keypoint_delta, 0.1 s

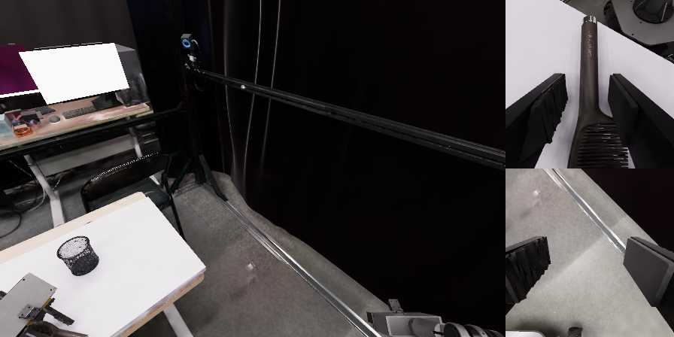R 401 820 355, -2 86 51, 100 2 0, 72. L -525 719 283, 63 77 -11, -19 1 -98, 40. Base. Camera 743, -1 57 82, 100 1 0

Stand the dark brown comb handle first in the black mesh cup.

R500500500500500500500500500 L501502498508500540493500462 B500500500
